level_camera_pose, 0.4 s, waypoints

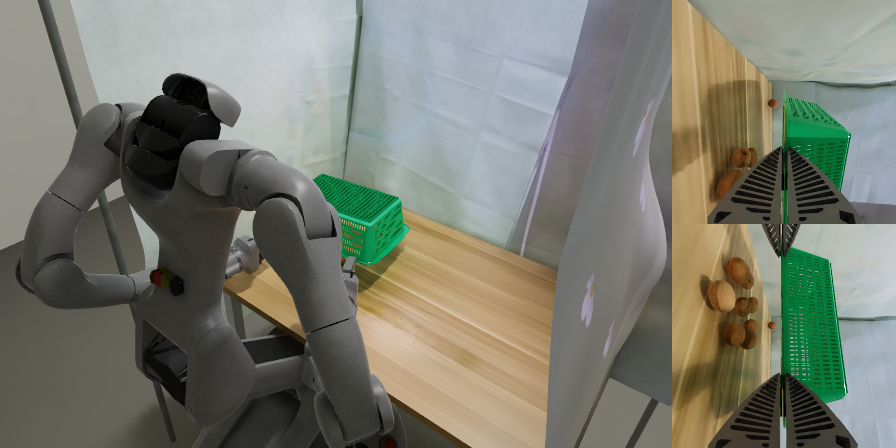R 43 863 1088, 20 5 98, 4 -100 5, 3. L -149 861 1206, 67 6 74, 4 -100 5, 3. Camera 951, 0 56 83, 100 0 0
R511716522520505598504400505003 L463715551567506574504400505003

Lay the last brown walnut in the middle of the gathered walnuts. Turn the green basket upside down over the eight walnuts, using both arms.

R496716505516510598506401509000 L448715535569511572506401509000
